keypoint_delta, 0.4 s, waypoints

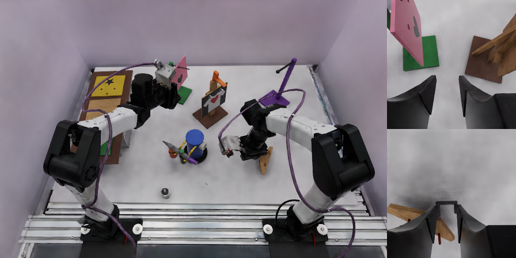R 205 790 393, -19 98 -7, -33 1 95, 28. L -90 679 601, 54 35 76, 82 -5 -57, 34. Camera 827, -2 84 54, 100 3 0

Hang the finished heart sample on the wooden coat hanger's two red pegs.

R494435516461488626487472571 L538497444540485451554478480
